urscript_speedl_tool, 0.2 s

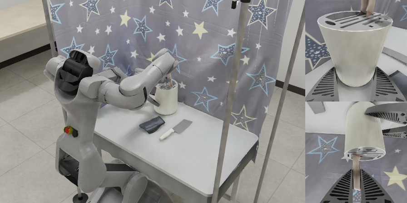R 95 1080 1828, 49 46 74, -83 0 55, 20. L 30 1265 1869, 78 62 7, 9 0 -100, 112. Camera 1345, 0 56 83, 100 0 0

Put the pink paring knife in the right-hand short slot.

speedl(in_tool([0.000, 0.000, 0.000, 0.00, 0.00, 0.00]), a=5) # right
rq_move(169) # right
speedl(in_tool([0.003, -0.001, 0.001, 0.00, 0.00, 0.00]), a=5) # left
rq_move(0) # left
